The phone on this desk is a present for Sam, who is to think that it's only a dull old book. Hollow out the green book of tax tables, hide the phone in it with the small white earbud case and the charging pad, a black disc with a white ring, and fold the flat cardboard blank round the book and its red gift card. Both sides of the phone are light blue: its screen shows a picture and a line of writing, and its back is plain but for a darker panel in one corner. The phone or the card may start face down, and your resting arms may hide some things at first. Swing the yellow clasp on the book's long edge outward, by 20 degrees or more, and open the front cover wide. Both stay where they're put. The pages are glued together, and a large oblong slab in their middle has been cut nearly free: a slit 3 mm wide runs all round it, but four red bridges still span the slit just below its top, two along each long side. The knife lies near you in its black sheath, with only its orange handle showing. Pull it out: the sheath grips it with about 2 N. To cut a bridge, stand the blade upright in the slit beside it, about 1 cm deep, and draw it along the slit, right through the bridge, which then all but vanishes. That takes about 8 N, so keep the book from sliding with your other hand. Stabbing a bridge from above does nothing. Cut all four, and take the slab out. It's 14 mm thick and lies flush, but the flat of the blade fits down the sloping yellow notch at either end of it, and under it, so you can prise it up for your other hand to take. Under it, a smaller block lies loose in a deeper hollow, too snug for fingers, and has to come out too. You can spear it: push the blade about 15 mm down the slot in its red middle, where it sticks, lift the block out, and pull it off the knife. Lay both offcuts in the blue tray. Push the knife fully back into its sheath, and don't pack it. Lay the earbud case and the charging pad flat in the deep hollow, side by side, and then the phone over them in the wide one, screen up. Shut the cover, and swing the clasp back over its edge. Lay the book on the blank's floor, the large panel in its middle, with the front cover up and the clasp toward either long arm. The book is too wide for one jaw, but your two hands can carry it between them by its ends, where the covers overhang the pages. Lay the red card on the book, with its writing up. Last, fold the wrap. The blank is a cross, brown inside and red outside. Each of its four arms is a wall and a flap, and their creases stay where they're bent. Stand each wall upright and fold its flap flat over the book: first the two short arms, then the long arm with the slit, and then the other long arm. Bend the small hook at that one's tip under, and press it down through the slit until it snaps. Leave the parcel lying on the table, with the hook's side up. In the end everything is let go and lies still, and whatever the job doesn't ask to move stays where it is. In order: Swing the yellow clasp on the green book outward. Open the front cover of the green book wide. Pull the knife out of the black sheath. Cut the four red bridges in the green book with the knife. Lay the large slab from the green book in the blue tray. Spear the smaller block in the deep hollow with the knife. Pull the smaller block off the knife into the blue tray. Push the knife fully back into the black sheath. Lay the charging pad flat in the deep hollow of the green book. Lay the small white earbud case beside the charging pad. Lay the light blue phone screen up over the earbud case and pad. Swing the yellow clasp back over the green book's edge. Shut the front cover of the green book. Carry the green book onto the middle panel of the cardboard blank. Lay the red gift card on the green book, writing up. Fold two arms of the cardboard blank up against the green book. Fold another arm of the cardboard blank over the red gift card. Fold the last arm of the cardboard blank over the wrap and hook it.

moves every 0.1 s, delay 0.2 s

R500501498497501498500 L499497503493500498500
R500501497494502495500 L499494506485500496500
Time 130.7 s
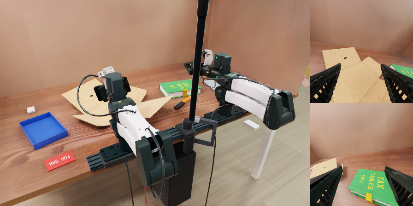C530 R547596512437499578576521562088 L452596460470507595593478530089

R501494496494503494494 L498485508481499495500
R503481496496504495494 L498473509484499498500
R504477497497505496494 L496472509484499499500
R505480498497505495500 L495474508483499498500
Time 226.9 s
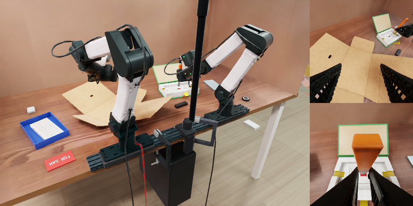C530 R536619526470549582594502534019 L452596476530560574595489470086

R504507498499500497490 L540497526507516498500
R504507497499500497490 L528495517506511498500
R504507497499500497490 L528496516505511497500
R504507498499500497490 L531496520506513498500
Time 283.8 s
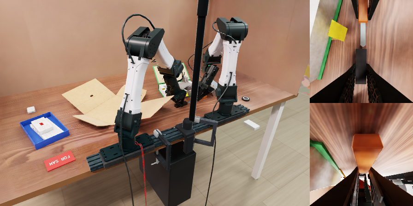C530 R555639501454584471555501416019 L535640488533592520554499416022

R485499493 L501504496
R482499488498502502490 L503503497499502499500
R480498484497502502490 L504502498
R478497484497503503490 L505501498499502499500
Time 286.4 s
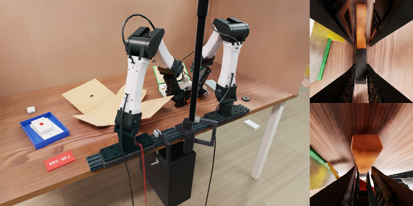C530 R544639495455584470554498416031 L535640489533592520553499415022

R504454518507499503500 L500500500500500500527
R505460518508500503500 L499500501501500500517
R512457517509499502500 L498488508
R520451513508498501500 L500477513502499500500
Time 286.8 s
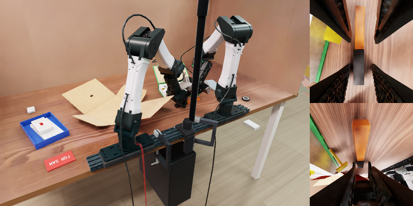C530 R546628495455584468554497416031 L536640488535592519552498415048

R530460515512495499506 L501466520504498499500
R537475517516492497506 L503456528507498497500
R537487513515490495500 L502455530508498497500
R540493512515489493506 L500449527508499497500
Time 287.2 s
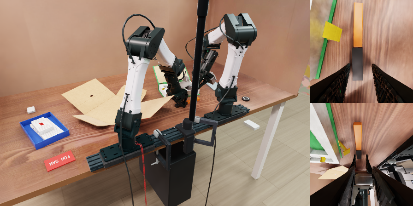C530 R554617497457585470554498416037 L536637488532594515552496415048

R544495512515488492506 L498444523508499497500
R547496511515488492500 L497439523509498496500
R548496510515487491506 L493434522510497495500
R549495510515486490506 L490430520511496495500
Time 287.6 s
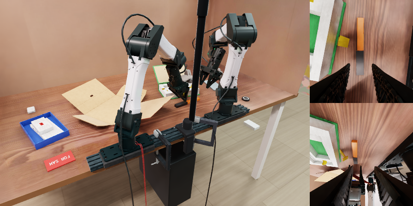C530 R566617498464590475560502420042 L536629489530595512551494414048

R548495509514486490500 L488427519512496494500
R549495509513486490506 L478437518512494494500
R550495509514486489506 L467449515512491494500
R550495510514486489500 L460459511511490495500
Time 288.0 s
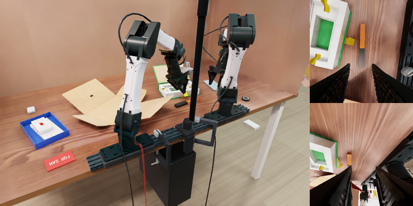C530 R580618499473594481567504426050 L533618491530594513553495415048

R549494509513486489506 L455469504509489497500
R548494509512486489505 L454476503508489497500
R548493509512487489500 L452480503508488497500
R537493507510489491500 L464479504509491497500
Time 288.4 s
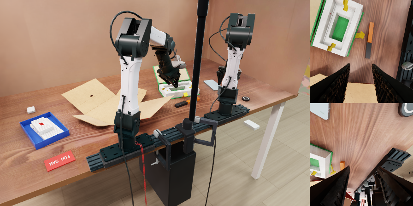C530 R594619501482598489574506433058 L521613491530594519562496421048

R537493506509489491506 L464479503509491498500
R540493507510489490506 L461479503509491498500
R546493507510489489500 L453480502509489498500
R535492506507491491500 L463479504509491498500
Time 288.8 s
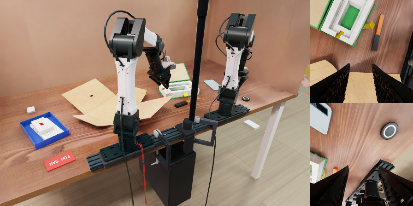C530 R605620502490599497580506440063 L509614490528594522569497428048

R533494505506491492506 L465480503509492498500
R534497506507491492506 L461482502509491498500
R539498506508491491500 L453483501509489499500
R529497504505492493500 L464481503509492499500
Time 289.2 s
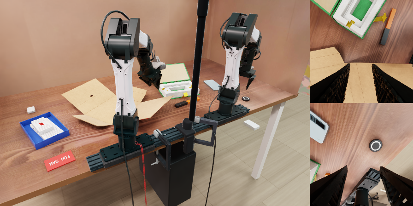C530 R616621503497600504584504446069 L497615489526593525576497435048

R519504502503494496500 L465481503509492500505
R514511502503495497500 L461482501509492500505
R512517500502497497500 L453484500509489500500
R505516495 L464482501509492500500
